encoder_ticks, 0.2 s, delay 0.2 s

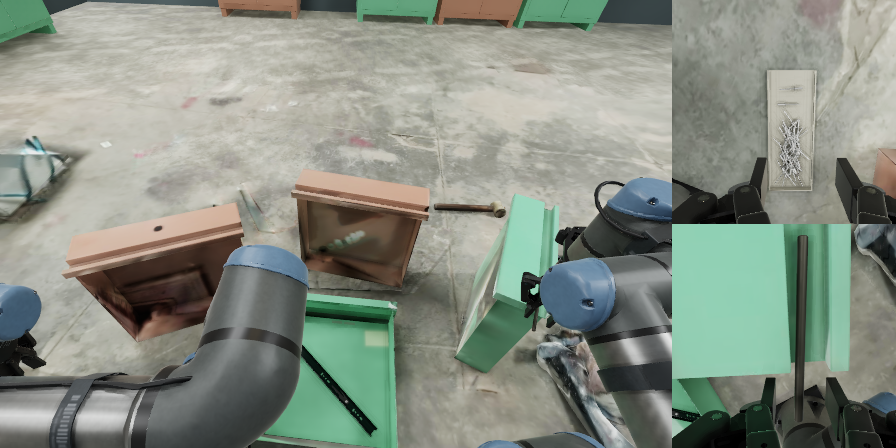R joints -81 -54 -110 -105 90 37, 244 -394 365, 0 0 -100, -49 -87 0, 36. L joints 0 -65 -121 -84 90 -26, 135 605 258, 0 0 -100, 91 42 0, 48. Camera -77 26 927, 71 -1 -71, 2 -100 3
1123,1435,792,850,3075,2474,36,2044,1313,666,1095,3074,1753,48

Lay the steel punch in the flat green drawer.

1124,1438,770,868,3075,2480,0,2044,1313,666,1095,3074,1753,48
